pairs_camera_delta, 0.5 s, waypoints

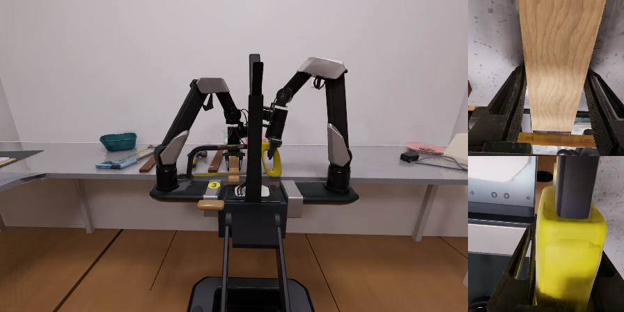R 153 -4 922, -19 94 29, -2 -30 96, 25. L 0 55 1031, 1 97 24, 100 -1 -1, 45. Camera 389, 0 -95 -31

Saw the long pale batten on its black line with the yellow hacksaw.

R: position x=+79 y=-7 z=+0 rotation rx=+0.3 ry=+0.0 rz=+2.9 grip=-7 | L: position x=+0 y=+0 z=+1 rotation rx=+0.1 ry=-0.2 rz=+0.0 grip=-45
